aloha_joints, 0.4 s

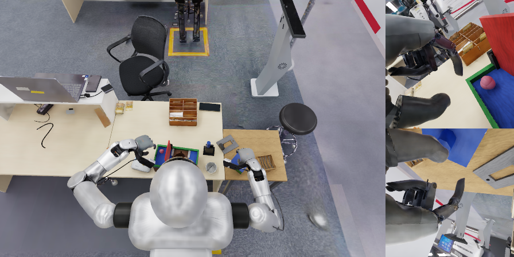R joints -1 -27 6 -100 64 28 -3, 398 -325 111, 16 -1 -99, 98 14 15, 37, tips 47 121 108, 42 166 117, 15 109 55, -1 115 59, -24 114 57. L joints -48 46 -59 -97 -41 -26 -18, 401 211 188, 13 -3 -99, -59 80 -10, 35, tips 42 -119 94, 44 -151 129, 17 -105 64, 1 -110 63, -23 -110 63. Camera -118 -38 1402, 48 0 -88, 1 -100 0
[-0.835, 0.802, -1.035, -1.685, -0.708, -0.455, -0.309, 0.38, 0.042, -0.119, 0.094, 0.044, -0.151, 0.129, 0.017, -0.105, 0.064, 0.001, -0.110, 0.063, -0.023, -0.110, 0.063, -0.023, -0.465, 0.104, -1.752, 1.115, 0.482, -0.052, 0.38, 0.047, 0.121, 0.108, 0.042, 0.166, 0.117, 0.015, 0.109, 0.055, -0.001, 0.115, 0.059, -0.024, 0.114, 0.057]

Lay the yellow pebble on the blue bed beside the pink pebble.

[-0.796, 0.804, -1.026, -1.647, -0.702, -0.442, -0.307, 0.44, 0.042, -0.119, 0.094, 0.044, -0.150, 0.129, 0.017, -0.105, 0.064, 0.001, -0.110, 0.063, -0.023, -0.110, 0.063, -0.023, -0.465, 0.104, -1.752, 1.115, 0.482, -0.052, 0.43, 0.046, 0.121, 0.108, 0.042, 0.166, 0.117, 0.015, 0.109, 0.055, -0.001, 0.115, 0.059, -0.024, 0.114, 0.057]
